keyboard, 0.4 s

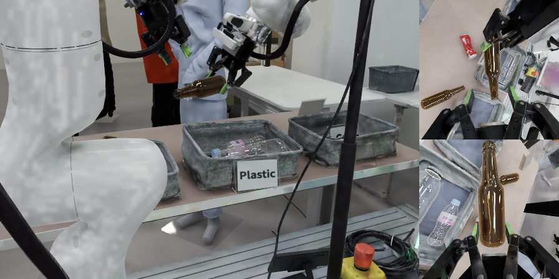R 16 225 1079, -56 83 1, -69 -46 56, 54. L -84 138 1016, 47 88 6, 74 -35 -58, 74. Camera 438, 0 34 94, 100 0 0

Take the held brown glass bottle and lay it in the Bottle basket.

R> a34 r14 s24 i1 q1 j1 x24
